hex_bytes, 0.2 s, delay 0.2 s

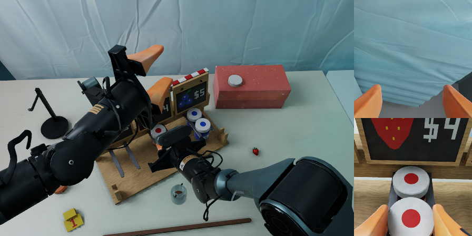R -28 645 390, -44 48 76, 87 1 50, 46. L -29 320 349, 56 -2 83, -22 -97 13, 63. Camera 746, 0 80 60, 100 0 0

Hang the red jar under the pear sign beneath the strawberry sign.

7FB7FC7FB800800800FFF8008008008008008005D5
